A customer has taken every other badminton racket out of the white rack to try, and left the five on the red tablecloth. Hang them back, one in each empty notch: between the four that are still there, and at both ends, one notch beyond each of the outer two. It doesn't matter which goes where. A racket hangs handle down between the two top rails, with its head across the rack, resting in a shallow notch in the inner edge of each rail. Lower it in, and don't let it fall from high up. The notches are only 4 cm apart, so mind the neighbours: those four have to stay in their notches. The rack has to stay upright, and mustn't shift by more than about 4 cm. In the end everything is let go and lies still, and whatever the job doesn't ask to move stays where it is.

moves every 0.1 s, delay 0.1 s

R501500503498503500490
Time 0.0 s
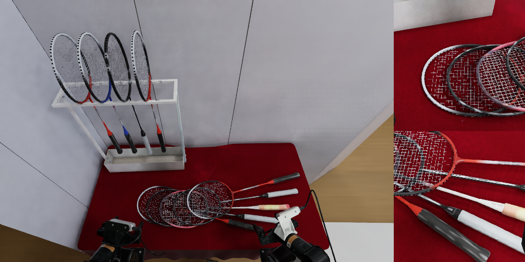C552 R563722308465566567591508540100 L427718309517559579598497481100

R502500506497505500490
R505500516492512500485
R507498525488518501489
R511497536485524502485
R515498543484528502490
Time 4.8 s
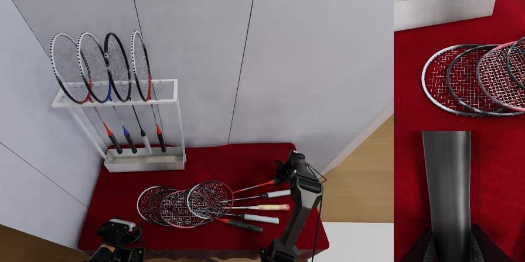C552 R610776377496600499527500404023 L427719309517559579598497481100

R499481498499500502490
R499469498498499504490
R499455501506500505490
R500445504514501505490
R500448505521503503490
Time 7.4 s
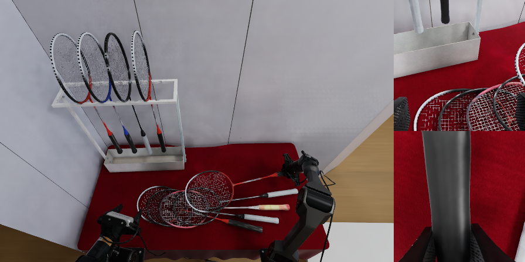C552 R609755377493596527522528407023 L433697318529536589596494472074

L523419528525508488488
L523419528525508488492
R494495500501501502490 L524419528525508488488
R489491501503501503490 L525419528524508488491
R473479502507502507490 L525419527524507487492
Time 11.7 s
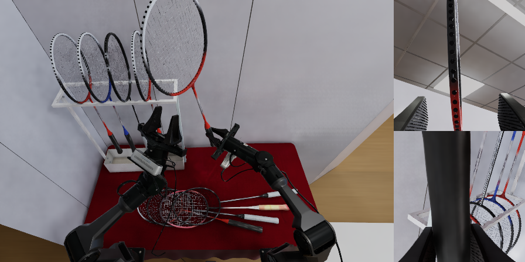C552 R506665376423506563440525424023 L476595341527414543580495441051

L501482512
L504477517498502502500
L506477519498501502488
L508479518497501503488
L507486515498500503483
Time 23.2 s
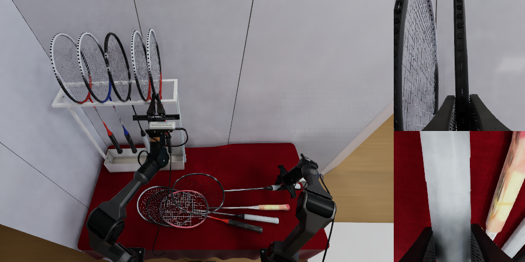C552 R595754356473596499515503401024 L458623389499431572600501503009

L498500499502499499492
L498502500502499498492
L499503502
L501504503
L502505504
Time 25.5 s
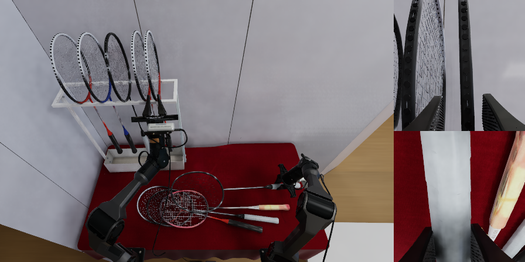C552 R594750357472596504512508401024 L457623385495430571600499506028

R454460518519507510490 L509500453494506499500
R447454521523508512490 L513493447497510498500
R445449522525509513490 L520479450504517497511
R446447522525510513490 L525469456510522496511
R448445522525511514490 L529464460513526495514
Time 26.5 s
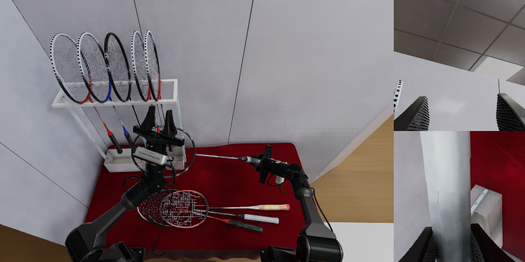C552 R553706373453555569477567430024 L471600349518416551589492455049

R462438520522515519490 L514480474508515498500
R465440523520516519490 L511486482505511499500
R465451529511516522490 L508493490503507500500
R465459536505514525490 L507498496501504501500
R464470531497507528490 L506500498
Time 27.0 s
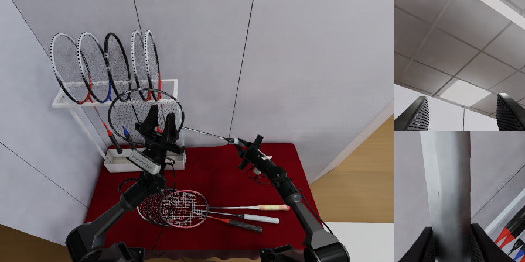C552 R535683382456524586447571453024 L474595341522412541582494443049

R464478522492500529490 L505500499
R464479509490493529490 L505500499
R462477500490489528490 L505500499
R456476489492483525490 L504500499
R453476481493480523490 L503500500
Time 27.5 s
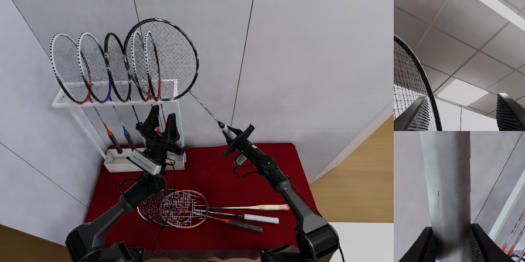C552 R522673386443514581429540442024 L474594341523412541581494442049

R456479476495480518490 L502501501
R461482474497481513490 L502501501
R471488479499486508490 L502501501
R479493485499490505490 L501501501
R487497493499494503490
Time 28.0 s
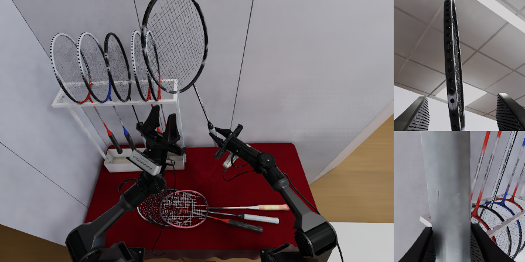C552 R509666377424504565438525426024 L474594341523412541581494441049

R492500498499497501490 L501501501
R495501500 L501501501
R496502501
R495502501
R495502502
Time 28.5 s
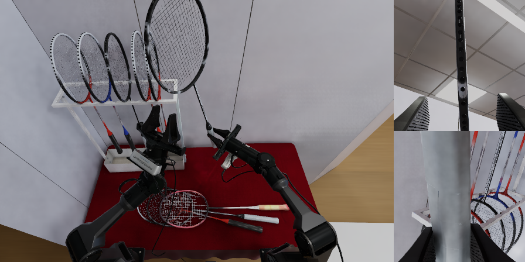C552 R508665376423504564439524425024 L475594341524412541581494441049

R496502501
R498502501
hold
hold
hold
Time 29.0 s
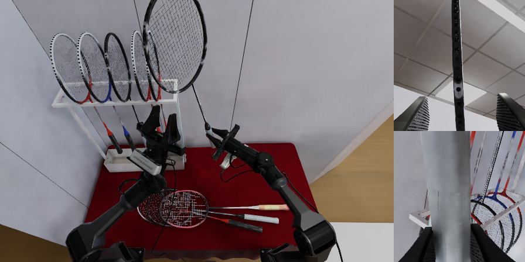C552 R507666376422504563440523424024 L475594341524412541581494441049

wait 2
L501494503
L501489505
L503478510
L503471513
L504470514499501500490
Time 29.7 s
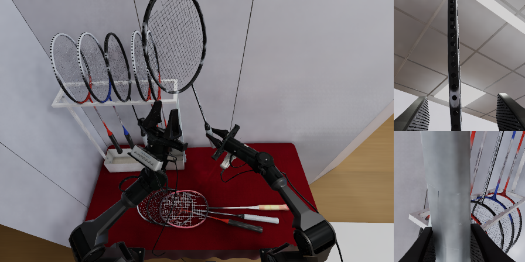C552 R507666376422504563439524424024 L477588343524412540580495441049

L504473514499501500490
L502481512499500500483
L501487510499500500488
L499494507499500500466
L498497505499500500472
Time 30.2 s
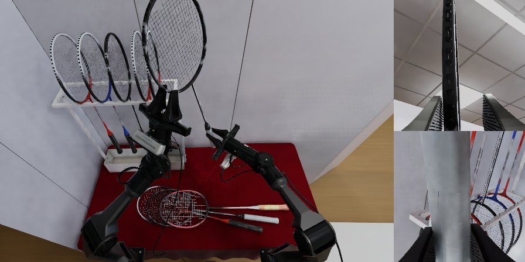C552 R507665376423504563439523424024 L479580347524412540580495441014

L498499503499500500486
L498499502499500499490
L498500502499500499490
L498500502499500500490
L498500502
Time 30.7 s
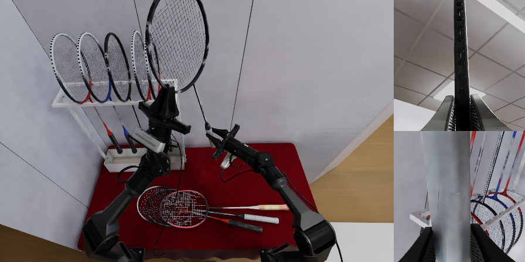C552 R507665376423504563439523424024 L478580347524412540580495441010

L498500501
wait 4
R500501500500500500537
R500501500500500500537
R501501500500500500529
R500501500500500501509 L498498497
L498498497
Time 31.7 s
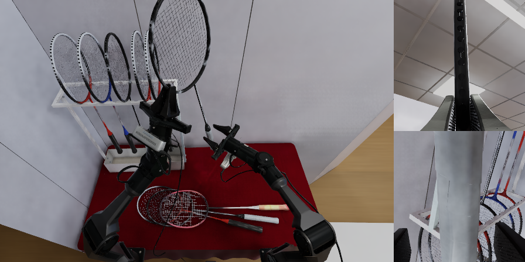C552 R507665376423504563439524424059 L479581348526413542580495440010

L498498497
R500502500 L497498497
R506502495 L498498497
R512501490 L498498498
R528502477500499499496 L494496495502499499490
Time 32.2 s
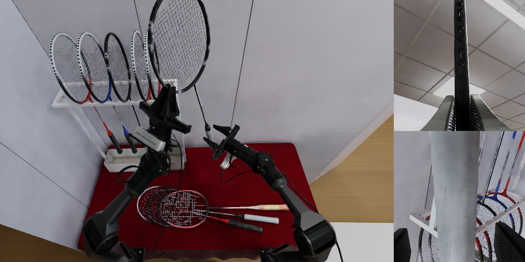C552 R508667375422504563439523424059 L479581348525413542580494440010

R541501467500499498500 L490494491503499500490
R541528469497498489495 L479487481505496501490
R535556476493497480500 L468480471508494502490
R531578482489495472495 L458475460510492503490
R531586484487495469500 L453473454511492504490
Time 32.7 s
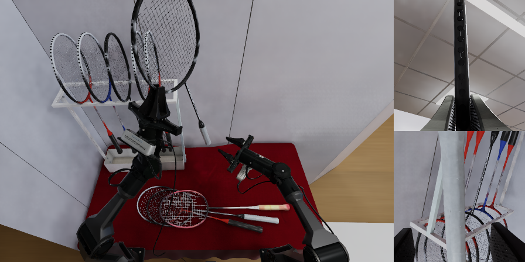C552 R523680365423521560446528421051 L469575340523409536583499444010

R535585482486494468500 L453475451510491505490
R538583480486494468500 L455477450510490505490
R542581479485494468500 L458480450509489504490
R545581478484494467500 L460482450509488504490
R549581477482494467500 L462483449509487503490
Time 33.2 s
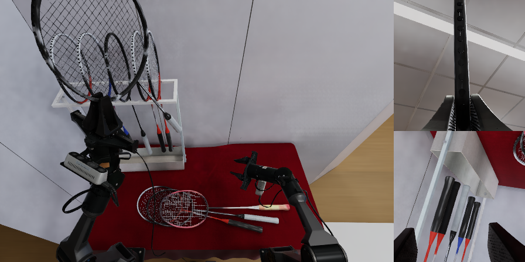C552 R538712358437563546467532411050 L447563317521405522590510457010

R552580476482494467500 L463483447510487502490
R556577474481494468500 L465482443512487501490
R558574472481493468500 L467481441513489500490
R560570471481493469500 L477484451512492499490
R562566471481492469500 L486487462512495498490
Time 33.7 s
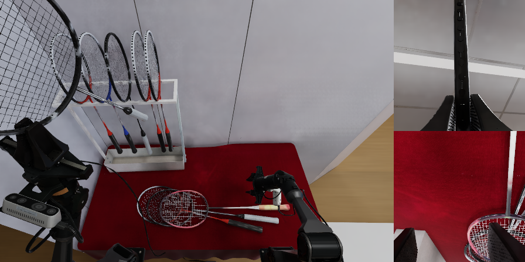C552 R558742347468592521488518402050 L432555292518402506595516475010

R557555474484493473500 L494491479509497498490
R551545479487493477500 L499495492506498499490
R537531486491495484500 L503498505
R527522491494497489500 L506500512
R516512495497499494500 L506500514498499501490
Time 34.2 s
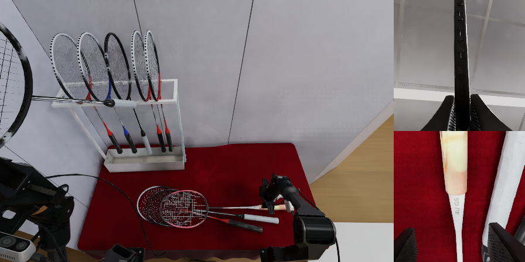C552 R575758339494600501501501400050 L428553281515401494596516478010

R509507498499500496500 L506500514497499501490
R505504499 L506500513497499501490
R504503499 L505500513497499501490
R504503499 L504500511
R504503499 L503500508
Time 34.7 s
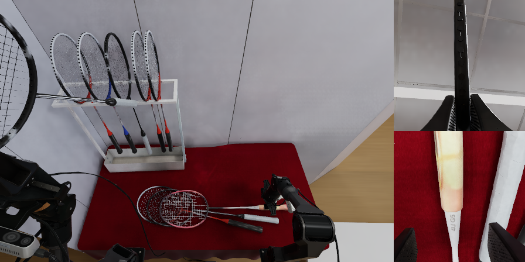C552 R577759338497600501500501400050 L429553284515401495596516478010

R503503499 L502500505
R502502500 L500500502
hold
hold
hold
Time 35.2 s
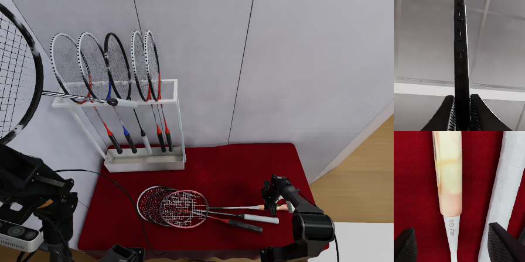C552 R577760338498600500501500400050 L429553285516401497596516478010

hold
R500507500 L501499499501499500490
R499515501 L501499500502499500490
R499528501 L504500505504498501490
R499537501 L508501510506497501490
R499537501 L512503523505497501490
R499532502 L513505533504496500490
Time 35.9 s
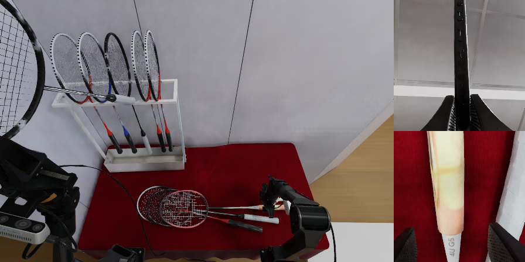C552 R577771338498600500501500400050 L432553289517402494597517482010

R500522502 L511506545500495498490
R500515502 L507506553496494495490
R500508501 L503508554494494494490
R500503500 L501510552493494493490
R500501499500500501460 L500514550494494493491
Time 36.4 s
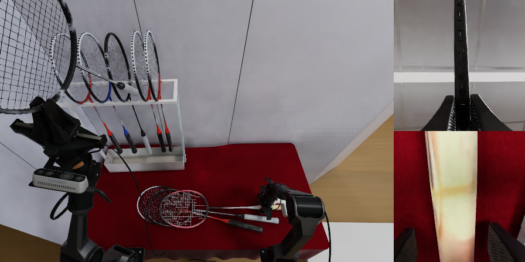C552 R576777339498600501501501400050 L437556313514401504599513490010

R500500499500500501460 L499518551494494493490
R500500498500500500465 L499523550494495493490
R499500498500500500480 L499527552493495493490
R499500499500500501480 L499532555492495494490
R500500498499500501480 L498535558491495494490
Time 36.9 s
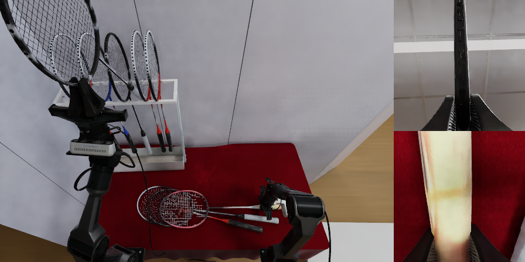C552 R577777339498600501501501400020 L438566336506402516600506497010

R499496498 L497539557490496495490
R499492499 L495543555489497496490
R499482499500500502490 L495546551488497496490
R500472501500500503490 L495548548488497496490
R499461503501500507490 L495550545488496496490
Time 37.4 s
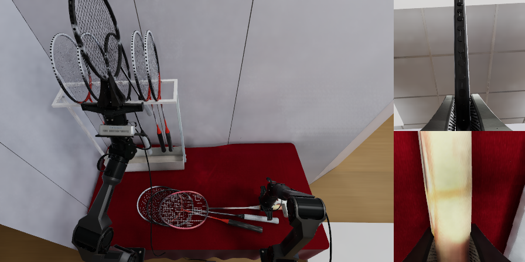C552 R577774337496600500501500400020 L439585361502407536600502500010

R499454505501500511490 L494551543487496496490
R498453506502500515490 L494552538486496497490
R497456506502500517490 L494551534486496497490
R496466505502500514490 L494548529487497497490
R496474505502499511490 L493544527487497497490
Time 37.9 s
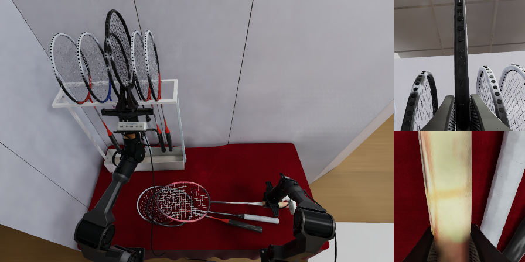C552 R577761337481598499500499400020 L439606378499416555600501503010

R498483505501499506490 L493536522489498497490
R499487506502499503490 L493530518491498498490
R500490506 L494521512494499498490
R500492506 L494514507496499498490
R499492506 L495507502
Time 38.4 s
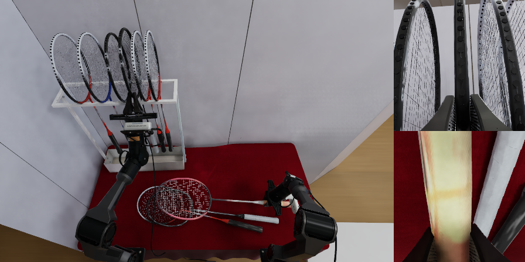C552 R577757337475597498501499400020 L439621388497427568600500505010

R499492506 L495502499
R499493505 L495499497
R500496503 L495499497
R500498501 L496499497
L496499497
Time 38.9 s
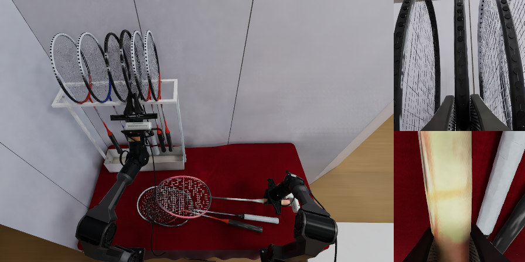C552 R577755339474597500501501400020 L438621388497427568600500505010

L496499497
L497498497
L497498497
L497498497
L498498498
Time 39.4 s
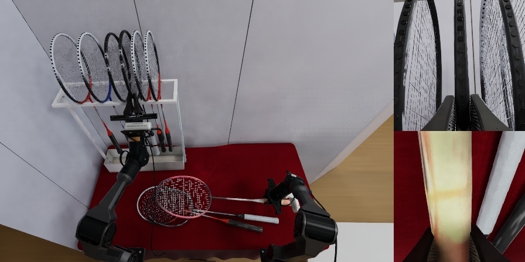C552 R577755339474597500501501400020 L438622388496427568600499505010

L499498498
L499498498
L499498498
L500498498
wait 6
L500500500500500500519
L500500500500500500519
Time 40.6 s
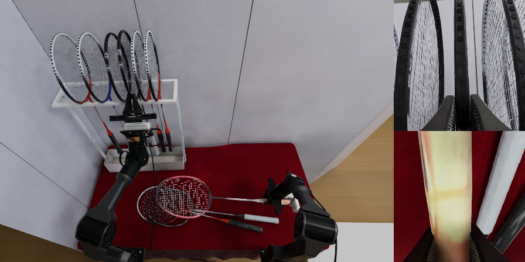C552 R577755339474597500501501400020 L437621388495427568600499506014

L500500500500500500514
L500501502
L501502503
L501502503
L501503497498500501500
L501503492497500501500
R496496504502501501490 L502506478494500500500
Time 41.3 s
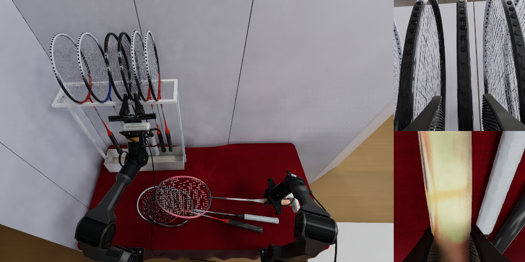C552 R577755339474597500501501400020 L436620386495426567600499507028

R492492507505502502490 L503508467491501500500
R481479516512504505490 L514503457492506499500
R472468524518506506490 L524496451495511498500
R462457531524507509490 L539483455502518497511
R458451534527509511490 L549474461508523496511
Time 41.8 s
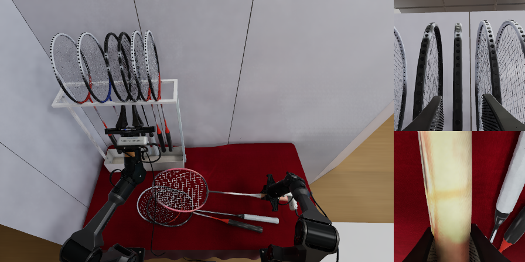C552 R570745345469593519496519402020 L442617367499429570600496498033

R457446535528511513490 L554469465511527496514
R458444535528512514490 L556464463514528495509
R461442533528512515490 L555463461515528495508
R463440532528512516490 L555466462514527495500
R466436531527513517490 L548473466512524496500
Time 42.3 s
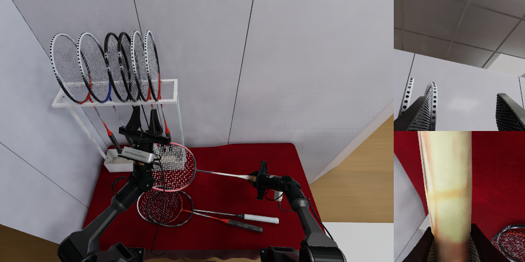C552 R552722359458570558479554419020 L462602350515417553592492461050

R468433531527514518490 L541479470510521497500
R470429531526515519490 L530487479507515498500
R472424533526516519490 L523492486505511499500
R472427541521516522490 L516497494503506500500
R472433548515516524490 L511500499501504501500
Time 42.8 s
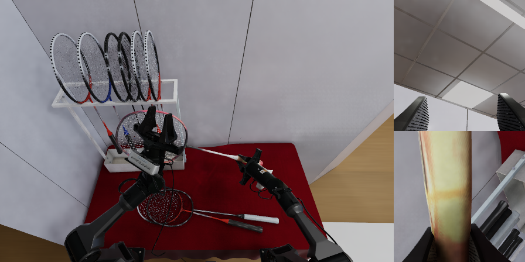C552 R538696371457535583454571447020 L472595341521411540582493443050

R469448544504510528490 L509502501
R467458536496503531490 L508503502
R464461521492494531490 L508503502
R461461509491488531490 L508503502
R457462495492482528490 L507502502
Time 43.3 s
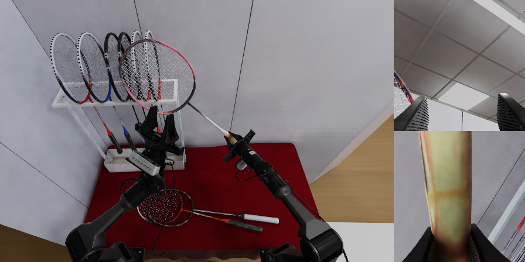C552 R523677384448518584429546446020 L473595341522411540581494442050

R456462488494479525490 L505501501
R460468482497479518490 L503501500
R463473478499480513490
R473482482500485508490
R481489488500490505490
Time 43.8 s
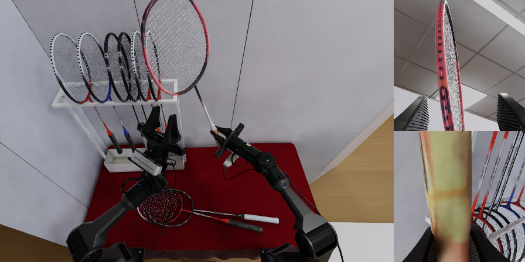C552 R509663377426505567437526427020 L475595341522411540581494441050

R487495494499495503490
R492499498499497502490
R494500500
R496501500
R497501501
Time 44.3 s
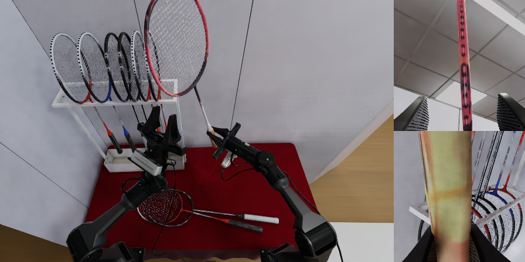C552 R507662375423504563439524424020 L475595341522411540581494441050

R497501501
R497501501
R497500500
hold
hold
